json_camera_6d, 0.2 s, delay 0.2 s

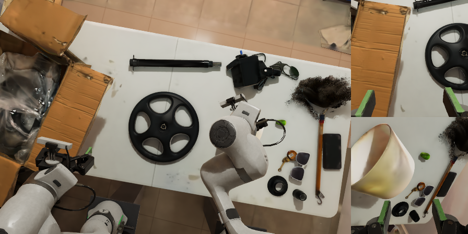R 278 42 891, 48 0 88, 81 -37 -44, 60. L -316 94 777, 7 -46 89, 98 19 2, 91. Camera 1194, 0 -4 -100
{"right": {"position": [0.278, 0.042, 0.891], "rotation": [-0.328, -0.927, 0.182, 0.815, -0.375, -0.442], "gripper": 0.060}, "left": {"position": [-0.316, 0.094, 0.777], "rotation": [0.178, -0.869, -0.462, 0.981, 0.190, 0.020], "gripper": 0.091}}

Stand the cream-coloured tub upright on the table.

{"right": {"position": [0.255, 0.000, 0.928], "rotation": [-0.363, -0.865, 0.348, 0.729, -0.496, -0.472], "gripper": 0.060}, "left": {"position": [-0.316, 0.094, 0.777], "rotation": [0.178, -0.869, -0.462, 0.981, 0.190, 0.020], "gripper": 0.091}}
